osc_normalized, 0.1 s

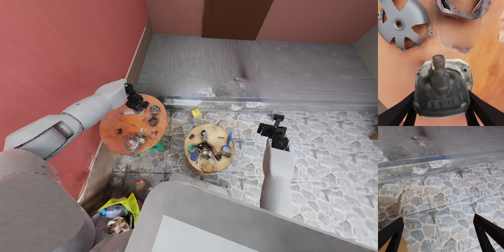R 590 -297 222, 77 -11 -63, -1 -99 15, 89. L 498 570 167, 0 0 -100, -100 9 0, 55. Base. Head 18 66. Camera 140 78 940, 39 12 -91, 30 -95 0

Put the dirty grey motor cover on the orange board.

[0.000, 0.000, 0.000, 0.000, 0.000, 0.000, -0.99, -0.024, 0.052, -0.082, 0.002, 0.014, 0.031, 0.70, 0.000, 0.000, 0.000, 0.000, 0.000]
